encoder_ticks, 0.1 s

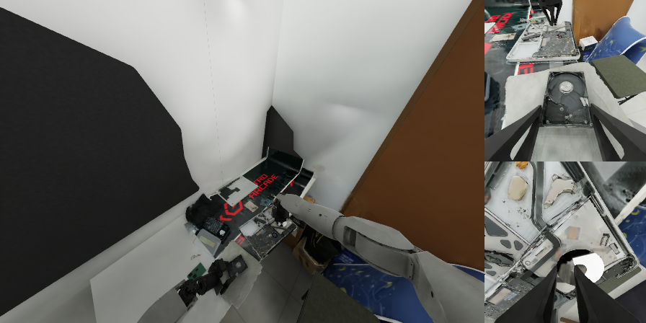R joints -57 -23 86 46 -126 -49 -46, 686 -183 40, 0 -3 -100, -9 -100 3, 25. L joints -7 44 -37 -96 21 0 19, 415 119 51, 49 -73 -47, -83 -56 -1, 70. Torso joints -157. Base. Camera 154 60 870, 83 0 -55, 0 -100 0
1395,1781,3030,2574,618,1486,1523,25,1965,2552,1622,951,2289,2053,2265,70,-157,0,0,2048

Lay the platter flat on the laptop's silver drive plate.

1395,1782,3030,2573,619,1486,1525,20,1965,2546,1618,970,2289,2040,2265,50,-157,0,0,2048
